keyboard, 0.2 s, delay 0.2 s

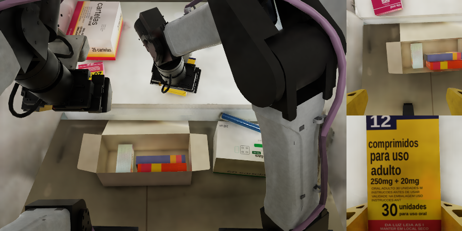R 6 549 487, 11 89 44, 97 0 -25, 60. L -175 399 305, 2 94 34, 100 -1 -2, 79. Camera 711, -1 82 57, 100 1 0

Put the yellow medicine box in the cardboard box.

R> a1 r14 s10 i2 j1 x3 L> x7
